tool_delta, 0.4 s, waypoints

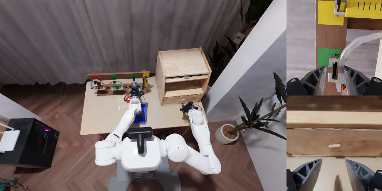R 366 1189 579, -9 65 76, 99 0 12, 44. L -100 1096 761, -6 0 100, 6 100 0, 26. Camera 1333, -1 87 50, 100 1 0

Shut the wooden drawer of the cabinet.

R500500500500500500501 L499500513500500500474
